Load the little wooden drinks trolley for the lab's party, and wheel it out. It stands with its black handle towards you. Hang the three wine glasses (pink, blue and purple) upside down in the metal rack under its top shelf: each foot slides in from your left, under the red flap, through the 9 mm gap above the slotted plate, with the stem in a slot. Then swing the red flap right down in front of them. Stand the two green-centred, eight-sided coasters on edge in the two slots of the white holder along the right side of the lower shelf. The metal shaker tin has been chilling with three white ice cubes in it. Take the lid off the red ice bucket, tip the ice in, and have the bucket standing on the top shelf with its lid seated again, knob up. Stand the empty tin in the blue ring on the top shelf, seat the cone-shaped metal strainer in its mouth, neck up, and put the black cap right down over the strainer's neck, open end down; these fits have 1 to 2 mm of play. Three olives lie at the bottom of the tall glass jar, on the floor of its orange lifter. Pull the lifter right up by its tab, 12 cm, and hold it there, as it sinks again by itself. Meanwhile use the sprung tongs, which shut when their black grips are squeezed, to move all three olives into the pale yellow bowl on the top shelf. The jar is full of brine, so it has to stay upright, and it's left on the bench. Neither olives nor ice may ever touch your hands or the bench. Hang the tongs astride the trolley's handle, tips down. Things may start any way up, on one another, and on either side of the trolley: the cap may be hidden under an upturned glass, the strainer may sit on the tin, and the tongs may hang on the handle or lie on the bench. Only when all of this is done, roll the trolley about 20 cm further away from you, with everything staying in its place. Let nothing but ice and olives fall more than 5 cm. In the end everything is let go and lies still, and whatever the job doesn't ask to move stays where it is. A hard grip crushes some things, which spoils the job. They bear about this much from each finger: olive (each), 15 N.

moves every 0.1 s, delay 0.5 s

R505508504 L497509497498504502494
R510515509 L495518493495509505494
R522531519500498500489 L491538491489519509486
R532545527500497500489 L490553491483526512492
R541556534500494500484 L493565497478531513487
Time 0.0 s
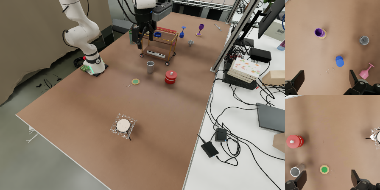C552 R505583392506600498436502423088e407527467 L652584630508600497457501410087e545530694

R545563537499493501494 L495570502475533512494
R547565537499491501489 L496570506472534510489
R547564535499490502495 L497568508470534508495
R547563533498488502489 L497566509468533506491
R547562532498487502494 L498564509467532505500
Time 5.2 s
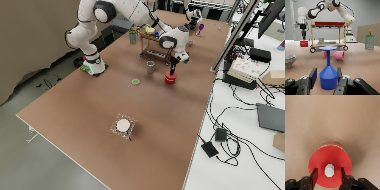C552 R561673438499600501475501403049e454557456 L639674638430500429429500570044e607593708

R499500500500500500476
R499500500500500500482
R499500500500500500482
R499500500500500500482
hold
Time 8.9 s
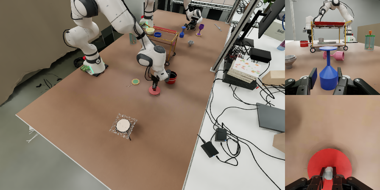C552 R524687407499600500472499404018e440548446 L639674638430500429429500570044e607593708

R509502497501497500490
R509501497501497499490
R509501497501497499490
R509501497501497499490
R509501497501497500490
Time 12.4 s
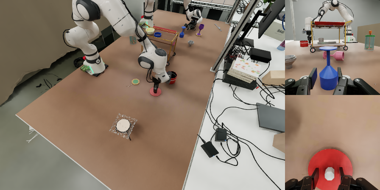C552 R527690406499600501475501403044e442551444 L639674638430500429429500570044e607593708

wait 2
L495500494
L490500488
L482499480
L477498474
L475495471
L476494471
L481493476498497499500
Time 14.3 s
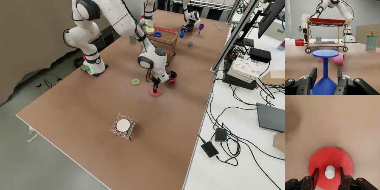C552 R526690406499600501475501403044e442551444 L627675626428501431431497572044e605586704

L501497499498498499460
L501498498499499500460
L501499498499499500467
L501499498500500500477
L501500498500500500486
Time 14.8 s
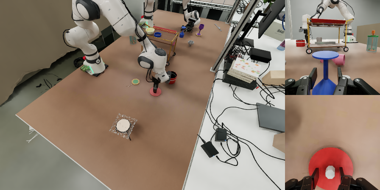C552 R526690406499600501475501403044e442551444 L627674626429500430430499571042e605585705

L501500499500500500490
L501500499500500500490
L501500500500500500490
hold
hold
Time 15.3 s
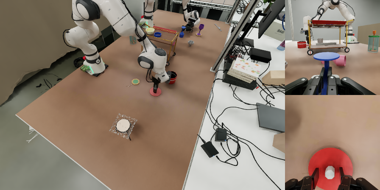C552 R526690406499600501475500403044e441550444 L627674626430500429429500570010e604584706

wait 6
R501491499 L500491500
R501481499 L500481500
R501467499 L500470500
R499455500 L497461501
R504452507 L492459497
R509454514 L488461493501501503490
R526457527501500502492 L478466475501501504490
R542461536501500502492 L469471459501501504490e488474493
R556468542501501503491 L460478440502501504490e487475485
R564474545501502503500 L455483427503501503490
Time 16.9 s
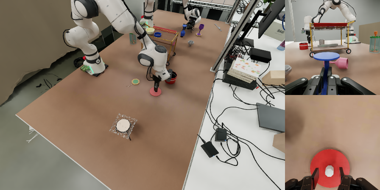C552 R528681405502600499474500403044e440548447 L629666625430501428428503570009e602579705

R561485539501502503500 L452487421503499503490
R556496531501503503500 L451489420503497502490
R540506518501503503500 L451490423503496502490
R528512507500503503500 L452490426503495501490
R516511498500503503500 L452491428503494501490
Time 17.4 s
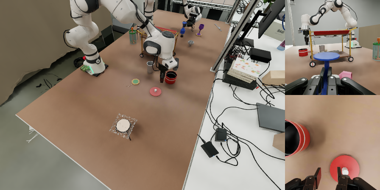C552 R542666418502600499477500403033e440545452 L620656610430499429429503570009e598571702

R509507494499503504500 L452491428502493500490
R505503493499503504500 L450492429502492499490
R503500494499503503500 L449493430501492499490
R502500494499502503500 L451494440501493499490e488492480
R502500494499502503500 L455494449501493499490
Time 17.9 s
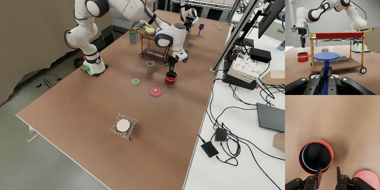C552 R557665428503600501477501403033e447551455 L601653578433499426426500567009e594565690

R502501495499502503500 L466494466500494499490
R503502497 L477494478499495500490
R502502499 L489494490499497500490
L498494496
L503493499
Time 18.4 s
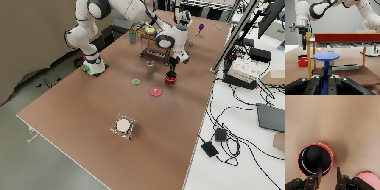C552 R557666428501600501476501403033e449552454 L583651554439500420420499561009e589562681

L503492499
R498498500 L503492499
R498498501 L503492499
R498499501 L502492499
R498499501 L501494499
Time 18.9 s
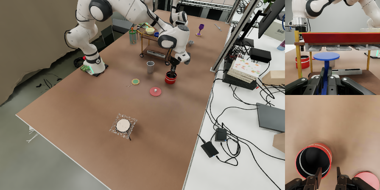C552 R558667427499600500474500403033e451554453 L574652547442501418418499558009e587562678

R498499500 L500497500
R498499500
R498499500
R498499500
R498499500
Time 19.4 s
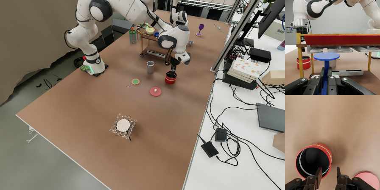C552 R558666427499600500474500403033e451555453 L575650546443500418418500557009e587561678

R498499500
R498499500
R498499500 L499499495
R498499500 L497499490
R498499500 L496498486
R498499500 L495498482
R498499500 L497502483
L498506485
L500508488
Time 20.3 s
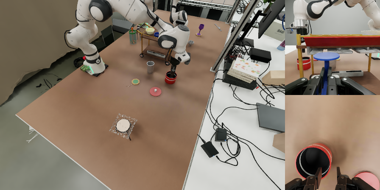C552 R558666427499600500474500403033e451555453 L575650546443500418418500557009e587561678

L501510489
L502509491
L503508491
L503507491
L503506491
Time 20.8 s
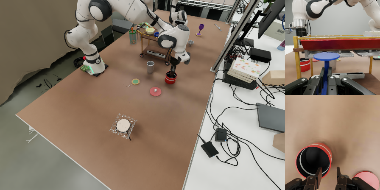C552 R558666427499600500474500403033e450554453 L572649543443501418418500557009e587561677

L502506489
L500506487
L498505486
L498505486
L498504486
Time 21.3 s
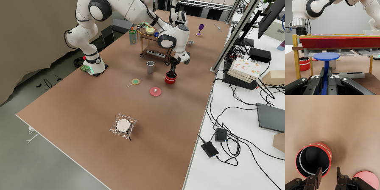C552 R558666427499600500474500403033e450554453 L572650543443501418418500557009e587562676

L498503486
L497503485
L496502484
L495502482
L494502481
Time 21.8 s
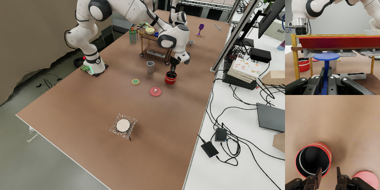C552 R558666427499600500474500403033e450554453 L571650540443501418418500557009e587563675

L492502479
L490503478
L490503479
L491504481
L492504484
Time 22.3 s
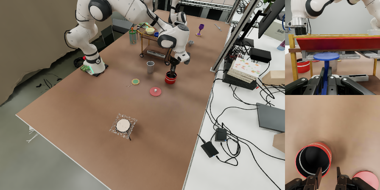C552 R558666427499600500474500403033e450554453 L570650537444501417417500556009e586564673

L494504486
L496504489
L497504491
L498503493
L499503494
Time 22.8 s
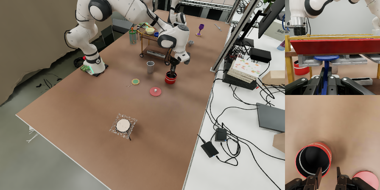C552 R558666427499600500474500403033e450554453 L567650531444501417417500556009e586565669

L499503495
L499503495
L499503495
L500502496
L501502498
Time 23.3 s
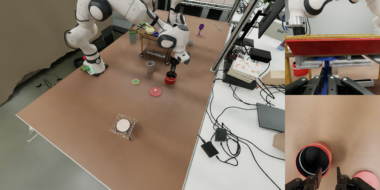C552 R558666427499600500474500403033e450554453 L566650529444501417417500556009e586566668

L501502500
L501502501
L501502502
L500502502
L500502502
L500502502
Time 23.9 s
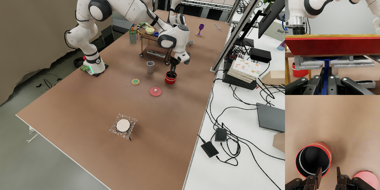C552 R558666427499600500474500403033e450554453 L566650528444500417417500556009e586568667

L500502502
L500502502
L500502502
L500502502501500500520
L500502502501500500520
L500502502501500500520
L499498502500501501512
L498496501
L498495501
L498495501
L498495501
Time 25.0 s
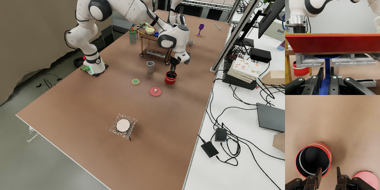C552 R558666427499600500474500403033e450554453 L566652528444501417417499556026e586568667

L498495501
L499495501
L499495501
L499496501
L500497501
L501498501
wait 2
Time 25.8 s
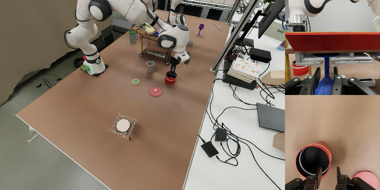C552 R558666427499600500474500403033e450554453 L566651528443500418418499557030e586568667

hold
hold
hold
hold
hold
R501510500
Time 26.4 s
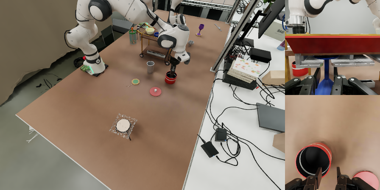C552 R558666427499600500474500403033e450554453 L566651528443500418418499557030e586568667

R501519500
R502531500
R502541500
R502540499
R501534499
R501524499
R502516499
R502509499
R502506498
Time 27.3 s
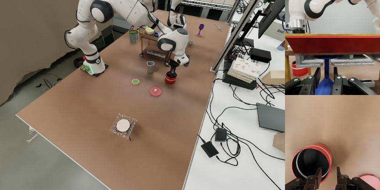C552 R558674427499600501474501403033e452557453 L566651528443500418418499557030e586568667

R502504498
R502504498
R502504498
R502504498
R502504498499500500467
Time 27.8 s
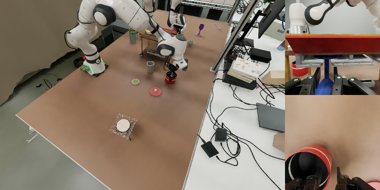C552 R558680427499600501474501403033e454560452 L566651528443500418418499557030e586568667

R501503498499500500467
R501502498499500500471
R501501499499500500481
R501500500499500500491
hold
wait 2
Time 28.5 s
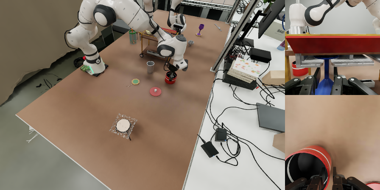C552 R558681426499600501475500403009e455561452 L566651528443500418418499557030e586568667

hold
hold
hold
hold
hold
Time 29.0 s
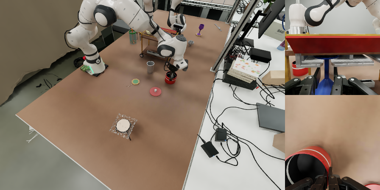C552 R559681426499600500475500403004e455561452 L566651528443500418418499557030e586568667

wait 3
R499491500 L505500509
R499483500 L511500518
R501471500 L518500530
R500460501 L524500540
R500441506 L530502547508498502500
R499427510 L534504551516497505500
R497415519 L536508557528496510508
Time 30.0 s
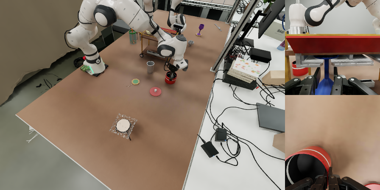C552 R559681426500600499475499403004e455560452 L566651529443500418418499557030e587567669

R495410527 L537510561536495513508
R491411536502501502496 L537515563541494514508
R488414542503501502496 L536520562544493514500
R485418547503500502496 L533524560545492514500
R483422550503500502496 L531526557545491514500
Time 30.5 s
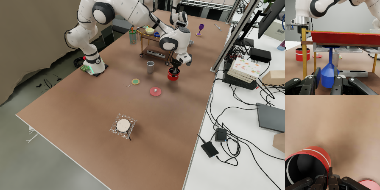C552 R563664427501600498475498403004e452556454 L579653545445506417416489554031e586561677

R482426555503500503496 L528528553545491514505
R481430559503500503496 L525530549545491514505
R480436564503500503496 L519531541545491513500
R480441567503500502496 L515530535544491513500
R480452570503500502496 L506526521539492512500
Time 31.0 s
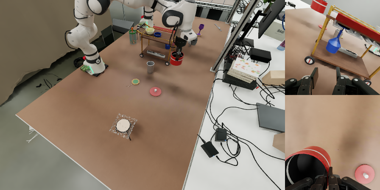C552 R564636439502600497475498403004e446548460 L592658567446535423419453536039e578549684

R480460571503500502496 L498523512535493512500
R481474570503500503496 L493518500526495510500
R482485569503500503496 L491515493519497507500
R485500567503500503496 L496512489511498504500
R486511566502500503496 L500510489506499503500
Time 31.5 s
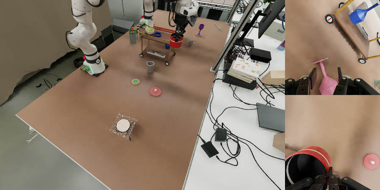C552 R562611464502600498474498403004e441541469 L600670590443565450430430489044e573545683

R488522558502500503496 L503509490503500502500
R491530550502500503496 L505508491
R495529535 L505507491
R497524522 L505507490
R498514510 L503506490
